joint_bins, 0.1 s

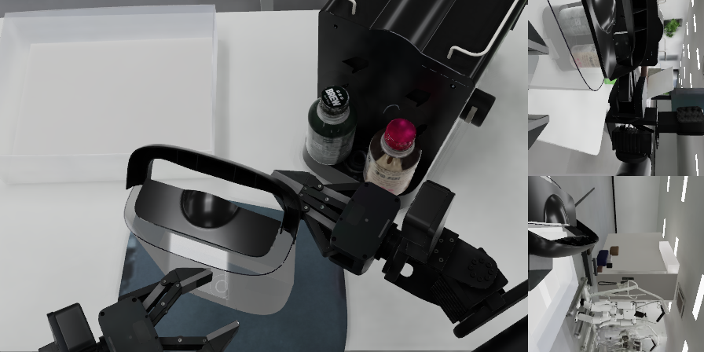R joints 8 -26 23 -115 -20 4 29, 402 -3 240, 52 85 0, 85 -52 0, 0. L joints 35 32 -8 -126 13 0 -36, 289 70 181, 47 -87 -17, -88 -47 -1, 59. Camera 130 -9 843, 42 4 -90, 0 -100 -4

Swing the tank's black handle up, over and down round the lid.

130 127 128 121 127 132 126 0 128 128 128 128 128 128 128 138
